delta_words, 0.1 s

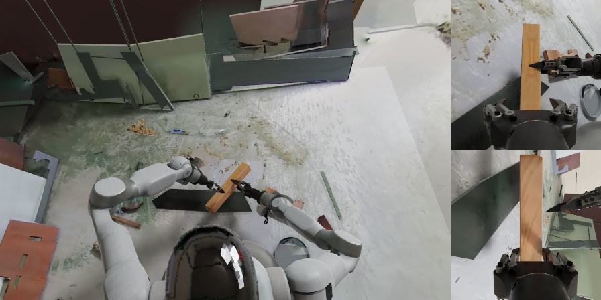R 37 1414 468, -73 42 54, -34 -91 25, 44. L -46 1373 426, 52 85 -5, 70 -46 -55, 88. Camera 1541, 0 91 42, 100 1 0

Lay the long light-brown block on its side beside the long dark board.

R right 0 tipaway 0 close 44 L right 15 down 19 near 7 tipaway 2 cw 1 tipleft 1 close 1
